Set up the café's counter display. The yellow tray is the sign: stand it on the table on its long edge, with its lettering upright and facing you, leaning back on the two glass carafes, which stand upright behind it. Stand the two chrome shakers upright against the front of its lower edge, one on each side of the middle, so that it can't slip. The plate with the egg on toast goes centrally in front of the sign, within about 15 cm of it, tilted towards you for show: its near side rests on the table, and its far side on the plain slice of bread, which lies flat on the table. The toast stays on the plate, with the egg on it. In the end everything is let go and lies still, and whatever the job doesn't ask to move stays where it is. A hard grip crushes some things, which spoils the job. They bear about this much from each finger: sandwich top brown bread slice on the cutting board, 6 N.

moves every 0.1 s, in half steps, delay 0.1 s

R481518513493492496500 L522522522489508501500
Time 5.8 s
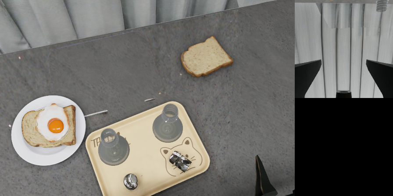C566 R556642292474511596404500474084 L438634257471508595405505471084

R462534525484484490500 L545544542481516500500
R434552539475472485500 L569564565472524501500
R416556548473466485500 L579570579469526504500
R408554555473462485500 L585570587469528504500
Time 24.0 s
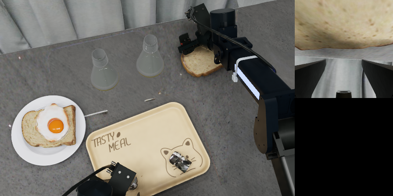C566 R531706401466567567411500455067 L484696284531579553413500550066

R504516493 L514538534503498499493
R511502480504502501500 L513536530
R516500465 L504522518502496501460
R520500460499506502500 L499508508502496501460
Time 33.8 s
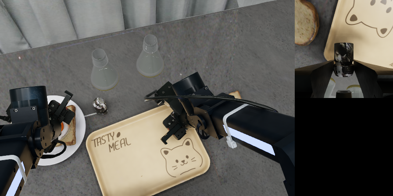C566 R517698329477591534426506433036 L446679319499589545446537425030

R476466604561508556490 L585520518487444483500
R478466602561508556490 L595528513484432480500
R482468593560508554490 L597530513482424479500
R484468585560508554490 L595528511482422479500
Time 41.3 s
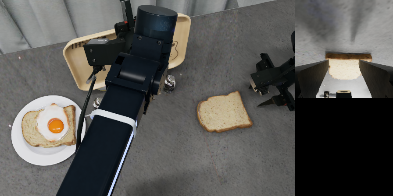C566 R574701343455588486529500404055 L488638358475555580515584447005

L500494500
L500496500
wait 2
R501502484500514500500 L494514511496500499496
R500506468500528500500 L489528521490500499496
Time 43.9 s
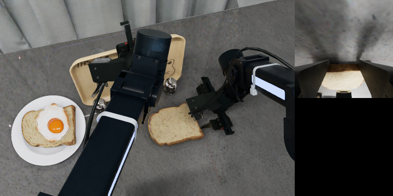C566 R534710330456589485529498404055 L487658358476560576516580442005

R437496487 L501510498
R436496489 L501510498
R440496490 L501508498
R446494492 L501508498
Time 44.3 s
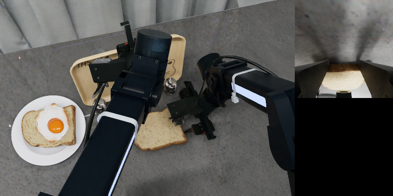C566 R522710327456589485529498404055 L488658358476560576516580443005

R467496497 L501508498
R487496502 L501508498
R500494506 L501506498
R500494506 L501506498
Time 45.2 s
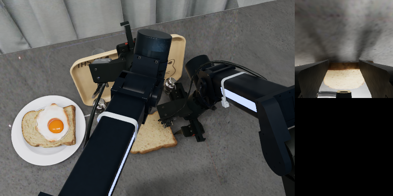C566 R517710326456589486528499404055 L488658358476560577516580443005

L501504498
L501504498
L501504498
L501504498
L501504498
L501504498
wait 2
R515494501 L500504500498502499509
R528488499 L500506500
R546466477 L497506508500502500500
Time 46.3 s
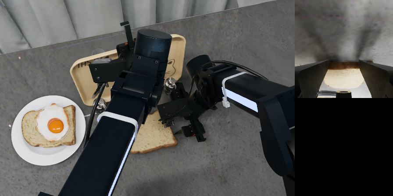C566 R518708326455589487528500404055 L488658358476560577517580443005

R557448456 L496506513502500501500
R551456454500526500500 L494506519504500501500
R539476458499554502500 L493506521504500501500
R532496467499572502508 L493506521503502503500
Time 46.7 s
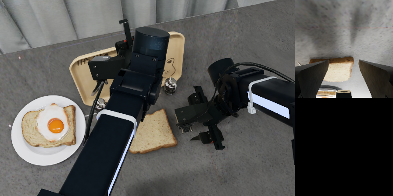C566 R528701317454588490518498402055 L487658361476558578517581444005

R532498475502578501508 L494506519
R533498477504580499509 L494506517501502503500
R535498478505580497506 L494506517501500503509
R530498487505568497505 L495504515
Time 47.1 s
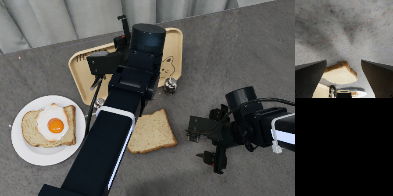C566 R533701308455589511472497404066 L486659364475556579516583446006

R523498493504556499500 L493504515
R513496504504532499500 L496504513501502503500
R505496510503514499500 L495504515
R503498511503504497500 L495504509501500503540
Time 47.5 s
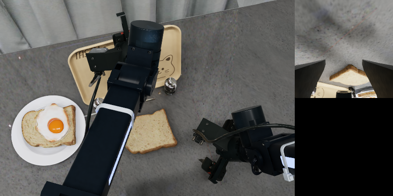C566 R536701306460589523446497416069 L485660367475556579516583447007

R504498508 L497502503499500502540
R502498507 L497492501502500501540
R501498509 L497478508506498500521
R502498507 L497470509508498501509
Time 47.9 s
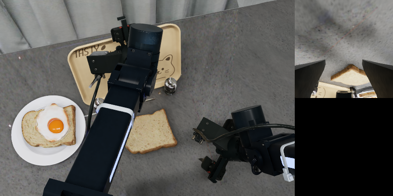C566 R536701306461589524445498417069 L485664367476559577515581443054

R501500504 L494468511510498501500
L494478506508498503500
L496482505
L497486503
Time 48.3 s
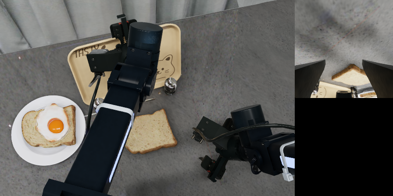C566 R536701307462589525445499417069 L485662368476557579515582445059

L499492502
L499496502
hold
hold
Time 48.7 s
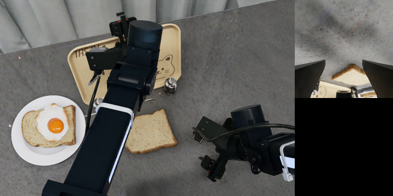C566 R536700307462589525445499417069 L484661368475556579514583446059

hold
R471504492500520500500 L504488487
R442506485500540500500 L508478475
R409510476499562502500 L510470457501500498505
R398510476501580503500 L512470445501500496505
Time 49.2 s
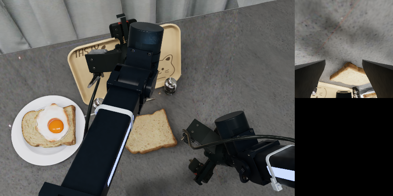C566 R528702305466589530434500425069 L485659364475556579514583445060

R394512475501588504500 L496486425501498496510
R395510480501590504500 L481498411503498499507
R424516494499574502500 L450518403504498499507
R453524501500554500500 L429532402
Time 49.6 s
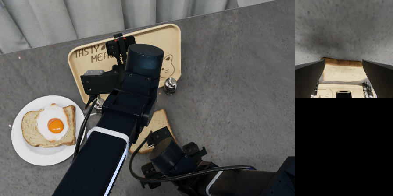C566 R505704300482589542408499462069 L483658348475557578514582444070

R487530521499532496500 L419540403505500497505
R499532535501516496500 L416540404
R500520538 L421538402505502497500
R499506540503500499500 L423538402505504497500
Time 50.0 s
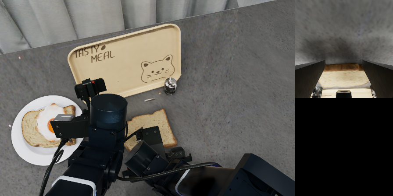C566 R500709304490589544402500479069 L466667328473557578515582445076

R495498540 L422538404505504497506
R496500537 L422538406505504497506
R497502535499496496500 L426546418505506497505
R497502535499496496500 L431552430504506499500
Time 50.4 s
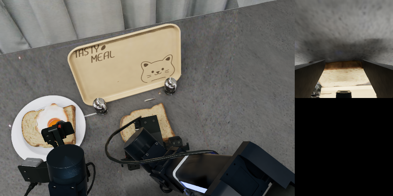C566 R498709312489589545402499479069 L450676308474557578515582445081

R499504535 L443570458508514501500
R499504534 L451584482511520499500
R499504534499496496500 L466570499511520499500
R497502533 L480544508512516502500
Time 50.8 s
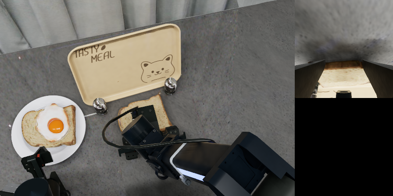C566 R497709318489589545402499478069 L437692299479556580513583445083

R508492503 L495516509508510501500
R517482474 L503504503504506499500
R561468474503494499500 L506498500
R599458489508492501500 L505500497
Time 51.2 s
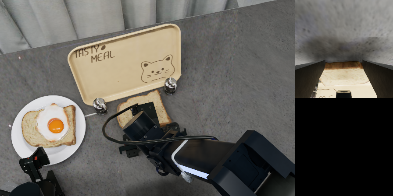C566 R499707317489589544403500476069 L435696301482552583509585449083

R624452508512490502500 L505502497
R626450513513486504500 L505502497
R623450510513482504500
R623452510516482503500
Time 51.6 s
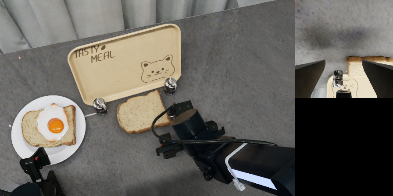C566 R522699317485586548404499472069 L436696300483552584509585449083

R623452510516482503500
R624452508514480503500
R618452508514480503500
R613456504512480502500
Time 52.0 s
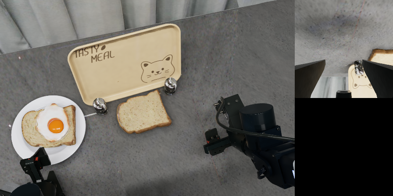C566 R547689319478581554406499465069 L436696300483552584509585449083

R589466498508482501500
R570474494506484500500
R532488492502488501500
R509494497502494501500
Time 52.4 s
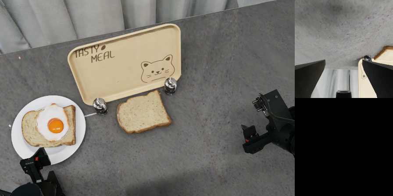C566 R564683320473578557410500457069 L436696300483552584509585449083

R496496499
R497496501
R497496501
R497496501
hold
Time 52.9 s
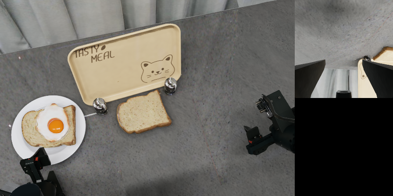C566 R564683320472578557410499456069 L436696300483552584509585449083

hold
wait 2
L497514509
L496526520
L494528525
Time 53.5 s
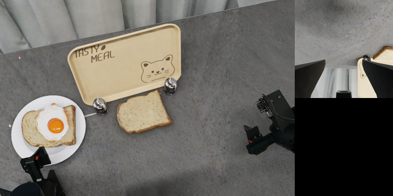C566 R564683320472577557410500456069 L435698302483552584509585449083

L494522530
L494512532
L494508530
L494506530
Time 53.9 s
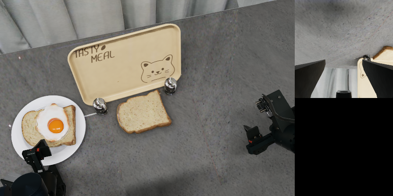C566 R564683320472577557410500456069 L434700308483551584509586450083

L497506528
L500506513498500499485
L503504499498500499484
L502500494500500500474
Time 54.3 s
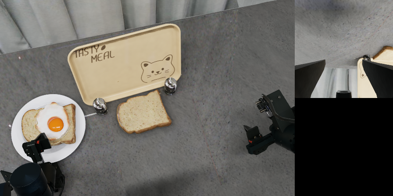C566 R564683320472577557410500456069 L433701311483552583509585448073

L501498496500500500482
L501494496502500501474
L501492498504500501482
L501490498504500501473
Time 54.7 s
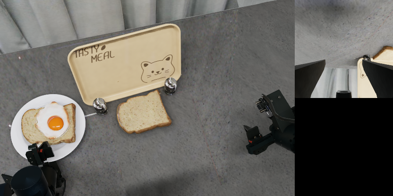C566 R564683320472577557410500456069 L434703309483554583510584447041

L500490500504500501482
L501492498504500501477
L500490500504500501486
L499488502504500501488
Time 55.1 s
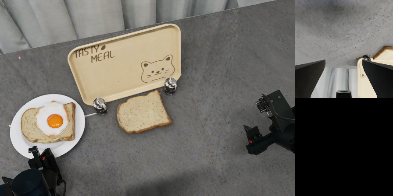C566 R564683320472577557410500456069 L434702308483553583510585447009

L499492502502500501494
L501490498502500501495
L501488496504500501500
L503470486518500504496
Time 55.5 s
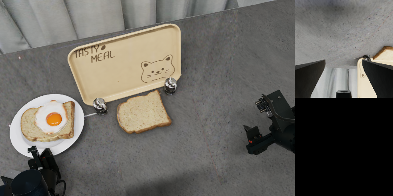C566 R564683320472577557410500456069 L434701308483552584509586449005

L504448482530500506496
L502432488537500508496
L500420500544500508496
L497438508532500506496
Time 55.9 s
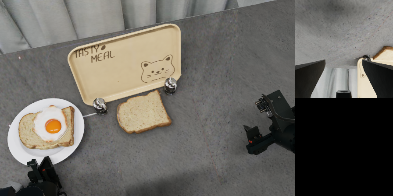C566 R564683320472577557410500456069 L435697302482543589507590458005

L499460510520500504496
L498474512512500502496
L499476510510500501496
L501478511510500501496
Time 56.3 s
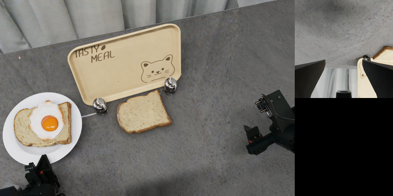C566 R564683320472577557410500456069 L435693302481536591506593464005

L499478510510500501496
L499480508508500501496
L501488504
L501494503
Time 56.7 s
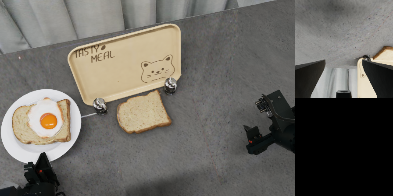C566 R564683320472577557410500456069 L435691303481533593505595468005

L501496503
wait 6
L520496479496508501496
L541494461492514499496
L569492445487524500496
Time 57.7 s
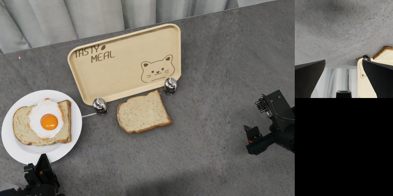C566 R564683320472577557410500456069 L437690301483534592505594467005

L586490438485530501496
L596494452489532503496
L599504470491530501496
L600510491496526501496
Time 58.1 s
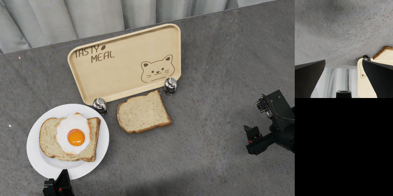C566 R564683320472577557410500456069 L453688291499540591499591460005

L599510506499524502496
L599514519502520501496
L602520524500520500496
L604522524500520500496
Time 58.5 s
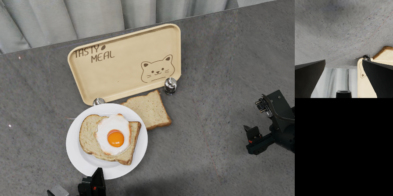C566 R564683320472577557410500456069 L473689294515539591492592462005

L604524522497520501496
L580528518497516501496
L556528515495512503496
L526534511492504504496
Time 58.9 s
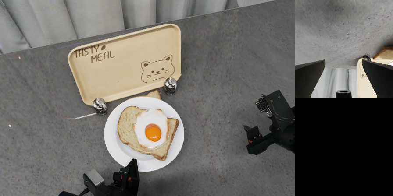C566 R564683320472577557410500456069 L492691299528537589487593465005

L513536506491500503496
L501538504490498505496
L494538506490498505496
L493528502492498504496
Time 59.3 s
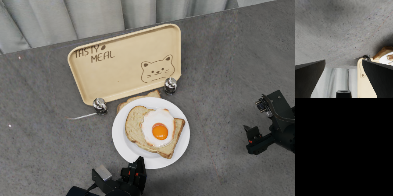C566 R564683320472577557410500456069 L495696301528540587486591462005

L492520497495500503496
L495512496
L497508497
L497508497
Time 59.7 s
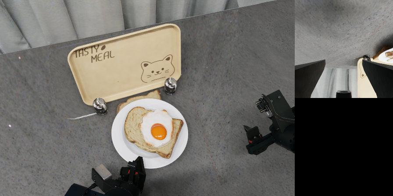C566 R564683320472577557410500456069 L495698301528542586486591460005

L499508497
L499506497
hold
hold
